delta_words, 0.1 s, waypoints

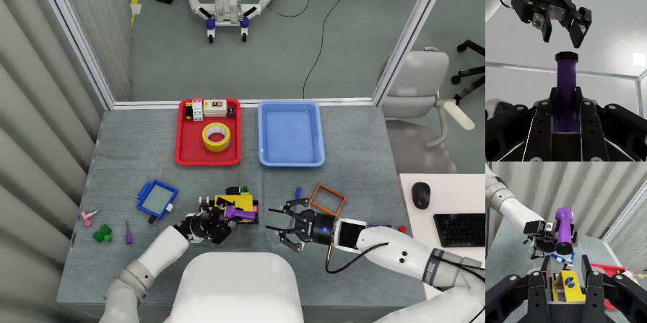R 79 925 353, -92 27 30, 18 -39 90, 41. L -11 929 366, 67 -74 -8, 10 -2 99, 22. Camera 1292, 0 87 49, 100 0 0

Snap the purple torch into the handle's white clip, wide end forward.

R left 23 down 7 away 4 tipaway 0 open 1 L left 1 down 1 away 1 ccw 1 close 22
